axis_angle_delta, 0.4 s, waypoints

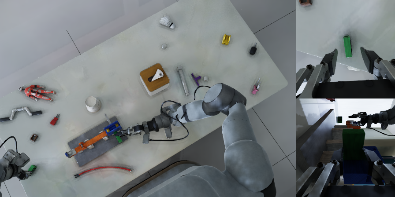R 343 52 78, 23 97 0, 1 0 100, 32. L 397 477 82, 2 -1 -100, -90 -43 -2, 43. Camera 143 0 1365, 21 -12 -97, -48 -88 0

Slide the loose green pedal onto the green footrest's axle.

right position: 0.3 0.0 0.1; rotation: -0.03 -0.81 -0.59 0.5; gripper: 0.0
left position: -0.2 0.6 -7.1; rotation: 0.19 0.48 0.86 2.7; gripper: 4.2
